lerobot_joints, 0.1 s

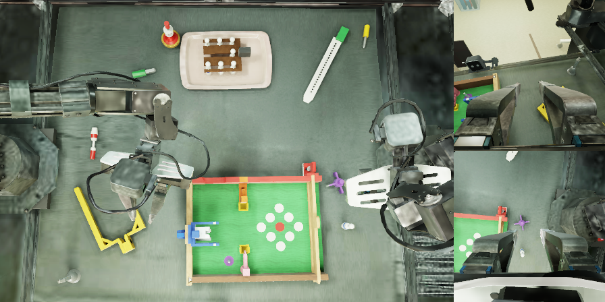R joints 28 -23 29 -15 98 111, -39 -279 216, 35 -8 -93, 11 -99 13, 32. L joints 11 10 16 -52 94 123, -110 135 193, -84 19 -51, 21 98 2, 22. Camera -116 -4 858, 18 -2 -98, 0 -100 2
{"right_j1.pos": 28.3, "right_j2.pos": -23.1, "right_j3.pos": 29.0, "right_j4.pos": -15.1, "right_j5.pos": 97.9, "right_j6.pos": 111.2, "right_grip.pos": 63, "left_j1.pos": 10.6, "left_j2.pos": 9.9, "left_j3.pos": 16.0, "left_j4.pos": -52.5, "left_j5.pos": 94.2, "left_j6.pos": 122.8, "left_grip.pos": 44}

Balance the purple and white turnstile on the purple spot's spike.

{"right_j1.pos": 45.2, "right_j2.pos": -17.9, "right_j3.pos": 41.4, "right_j4.pos": -25.4, "right_j5.pos": 88.7, "right_j6.pos": 124.4, "right_grip.pos": 65, "left_j1.pos": 7.5, "left_j2.pos": -1.6, "left_j3.pos": 12.9, "left_j4.pos": -38.5, "left_j5.pos": 99.3, "left_j6.pos": 114.3, "left_grip.pos": 43}
